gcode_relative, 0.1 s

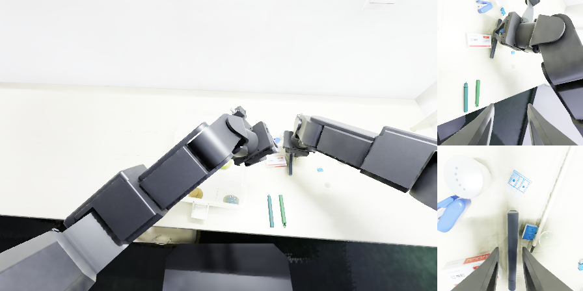R 557 -231 23, 2 0 -100, -21 -98 0, 27. L 459 -100 210, 12 -72 -68, 11 -67 73, 40. Base. Camera 219 25 645, 52 1 -86, 0 -100 -1

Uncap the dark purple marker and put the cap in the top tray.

T1 G91 G1 X-0.6 Y0.0 Z-0.5 A0.0 B0.0 C0.0 S28.0
T2 G91 G1 X0.0 Y0.0 Z0.0 A0.0 B0.0 C0.0 S41.3
